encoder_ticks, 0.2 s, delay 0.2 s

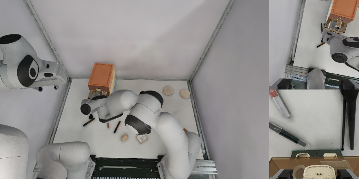R joints 57 38 -2 -103 -62 144 -22, 426 231 116, 60 -6 -80, 11 99 1, 56. L joints 6 -50 4 -128 3 78 44, 249 367 574, 0 0 -100, 18 -98 0, 61. Camera -165 -30 1181, 56 -2 -83, 0 -100 2
2699,2482,2028,875,1345,3686,1798,56,2117,1477,2092,597,2085,2930,2546,61

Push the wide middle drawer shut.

2631,2554,2036,985,1376,3703,1696,56,2117,1477,2092,597,2085,2930,2546,62
